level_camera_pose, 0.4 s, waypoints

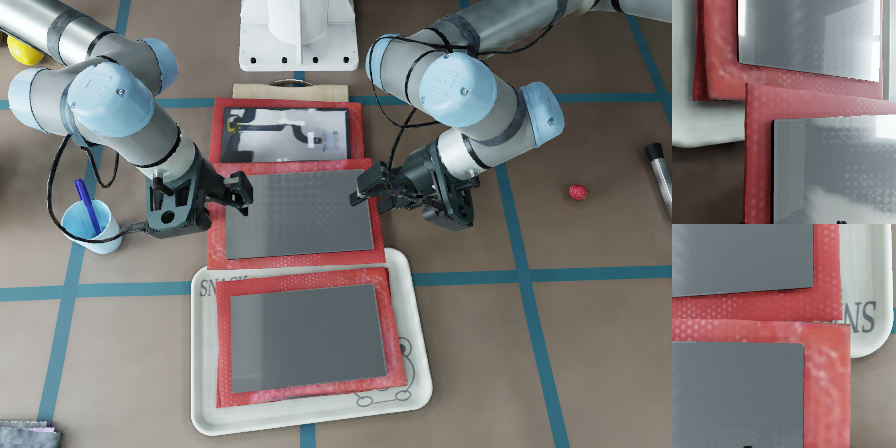R -150 719 344, 26 97 2, -96 26 -7, 66. L 86 710 362, -64 77 -5, -76 -64 -7, 61. Camera 799, 4 91 41, 100 -5 0
R462680336526597502404526493066 L522677340436577495424436493061

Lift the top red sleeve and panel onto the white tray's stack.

R464680327526597502404526492065 L522677332436577494424436493060
